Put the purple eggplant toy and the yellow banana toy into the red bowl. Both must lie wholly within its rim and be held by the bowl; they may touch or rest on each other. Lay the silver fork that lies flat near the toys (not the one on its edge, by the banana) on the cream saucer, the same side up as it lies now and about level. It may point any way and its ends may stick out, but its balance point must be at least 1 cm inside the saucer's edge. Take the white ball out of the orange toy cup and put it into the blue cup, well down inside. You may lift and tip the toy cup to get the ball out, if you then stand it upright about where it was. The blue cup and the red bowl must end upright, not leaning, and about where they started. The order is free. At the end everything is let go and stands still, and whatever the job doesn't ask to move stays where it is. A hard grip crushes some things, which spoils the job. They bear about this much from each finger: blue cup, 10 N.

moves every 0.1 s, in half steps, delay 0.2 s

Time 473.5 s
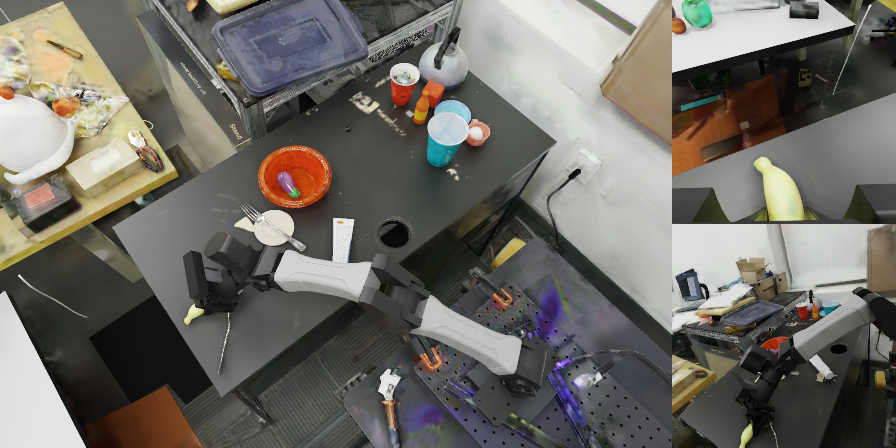C563 R432768337422559477473502596046

R498488501500500500490
R498488501500500500495
R498488501501500502495
R494474502501500504490
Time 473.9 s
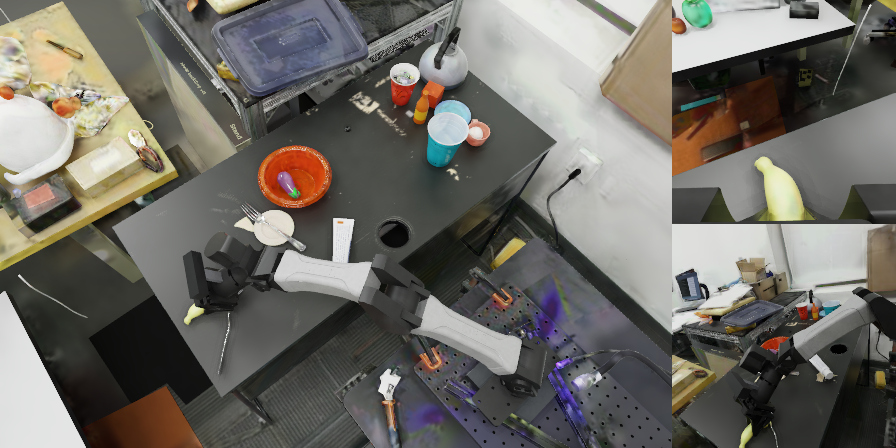C563 R432768337422559477473502596027

R493458503502500506495
R493460505502500506495
R493460503502500506495
R493460503502500506505
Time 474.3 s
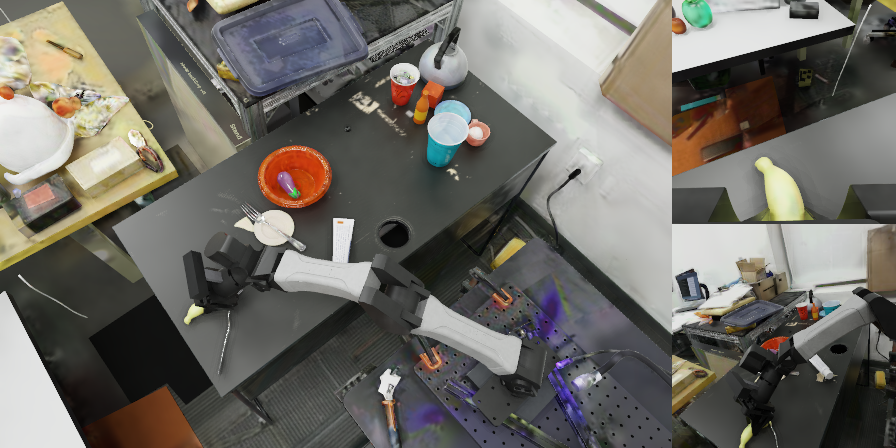C563 R432768337422559477473502596026

R493460503
R493460503
R493460503
R493462503
R494468502
R497472503
R496476501
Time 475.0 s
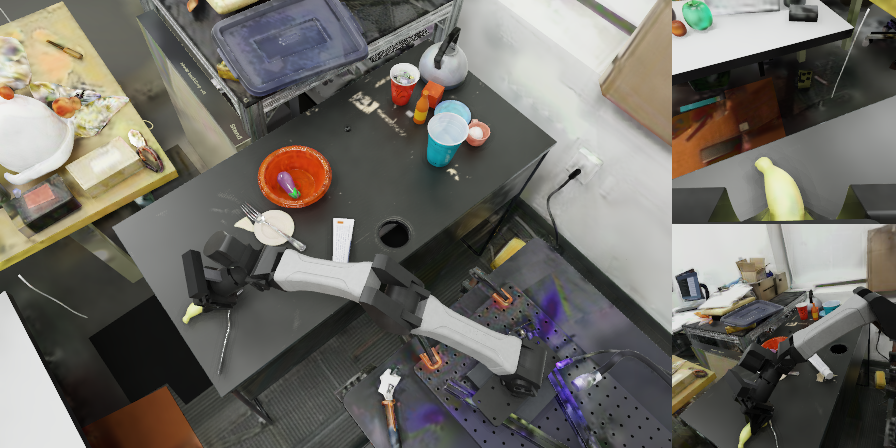C563 R431766337422558477473502596026

R496480501
R498488501
hold
R502504499
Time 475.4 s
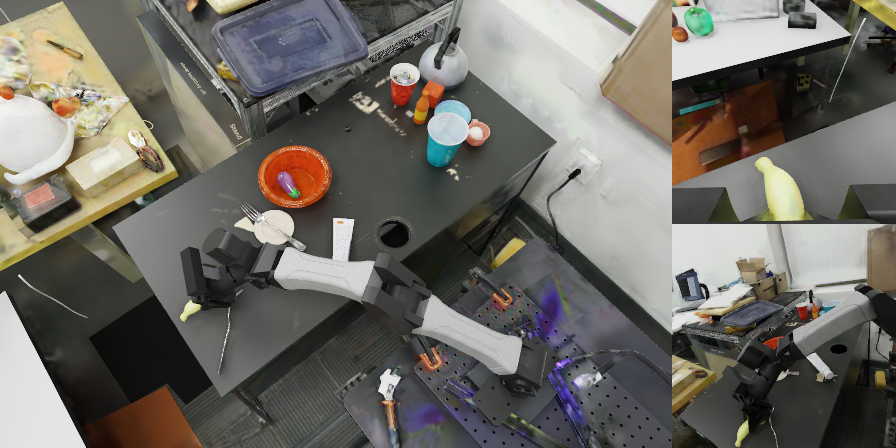C563 R431763338421557477473500596026

R502508499
R502508499
R502508499
R502508499
R502508499
R502508499
R502508499
R502508499
R503508501
R502508499
R502508499
R500488500501500502500
R498470501502500506500
R495428504504500511500
R490386508507502519500
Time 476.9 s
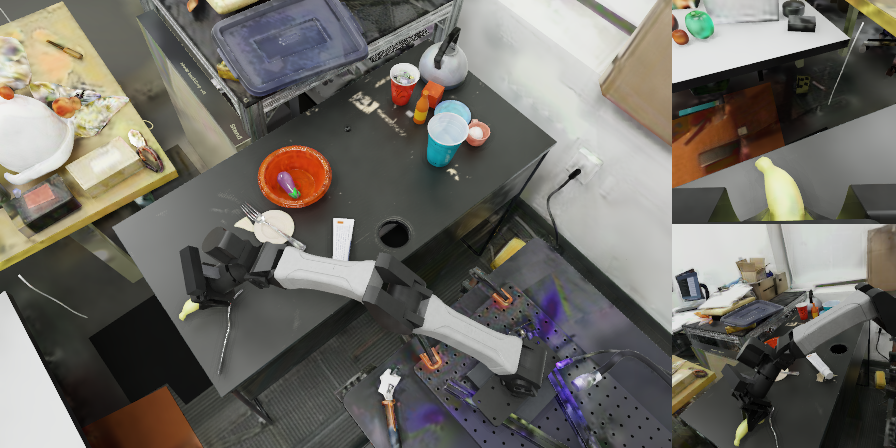C563 R431762337421557477473500596026

R500356532509510524500
R513348555508518527500
R525388576506526521500
R531432597504532516500
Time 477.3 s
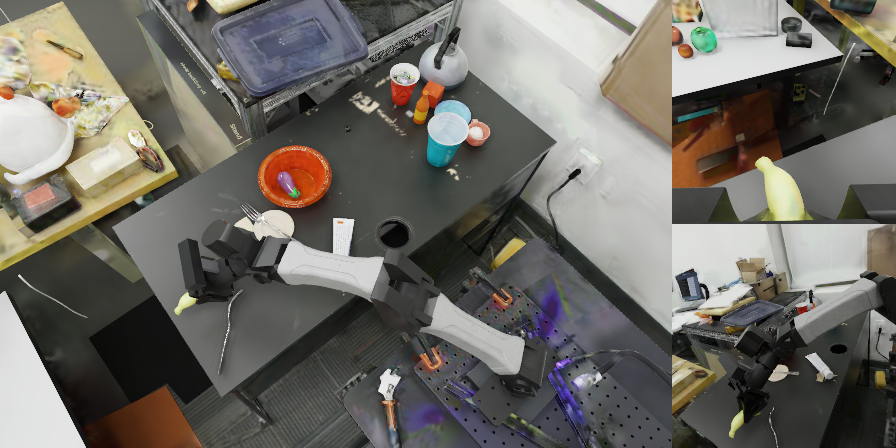C563 R432747338417552480474497597026

R540472609502536510500
R546500607500536504500
R547502600500536504500
R541486594501536508500
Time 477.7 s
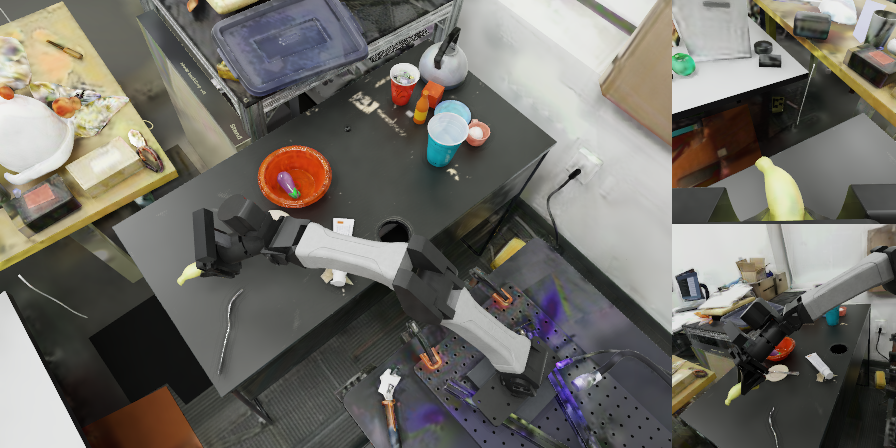C563 R439740351413550493489495599026

R523468570504526511500
R522458573505526513500
R527458580506528515500
R539466590502532512500
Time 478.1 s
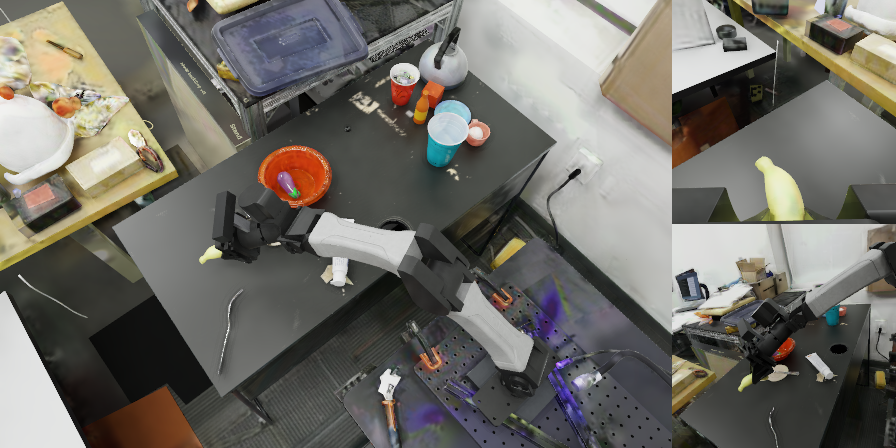C563 R446742362414552504503497600026

R532474578504528509500
R534476581504528509500
R538478582504530509500
R542478587502532510500
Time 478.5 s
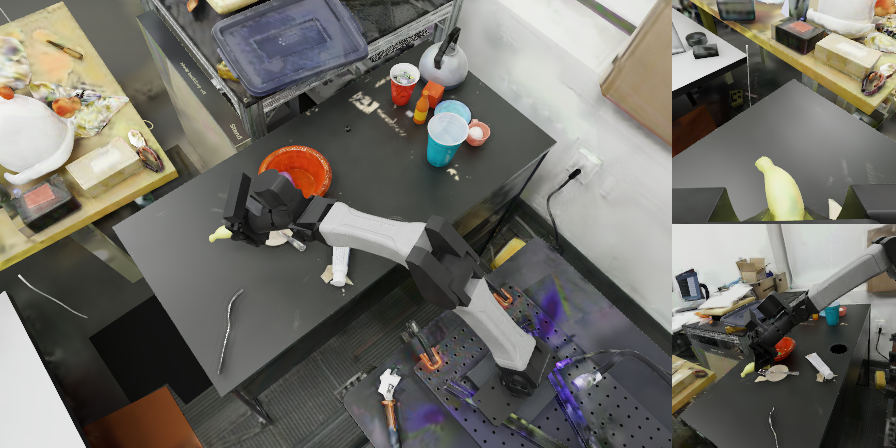C563 R452741372415551516517497599026

R532476571504526509500
R535474579504528509500
R540474581504530509500
R545474588504532509500
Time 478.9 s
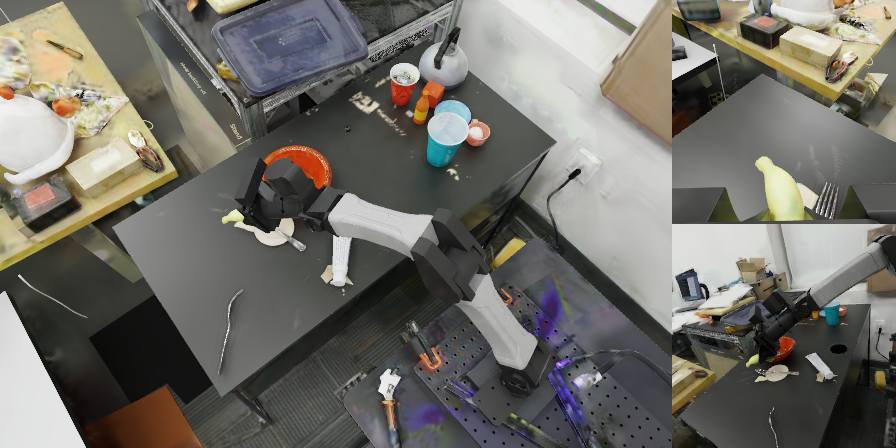C563 R458741382418551526529498596026

R536476572504526509500
R538474577504528509500
R541476578504530509500
R544476586504532509500
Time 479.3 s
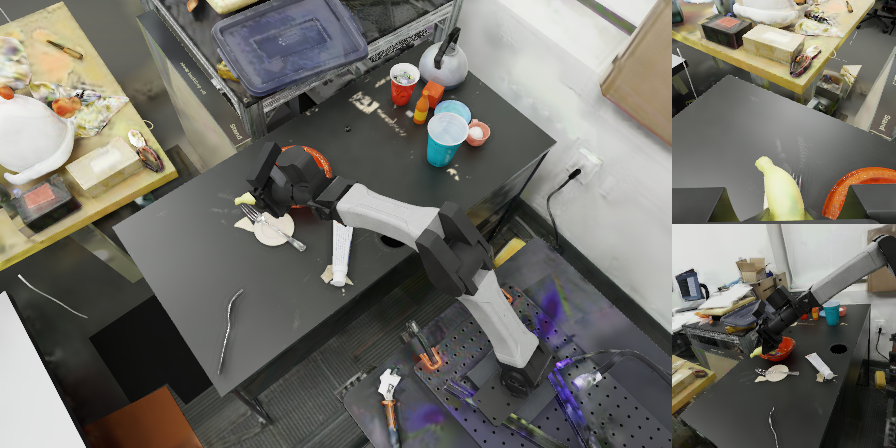C563 R465741392422551536541498591026

R534474572504526509500
R537474580506528510500
R537474584506530510500
R541474594506532510500
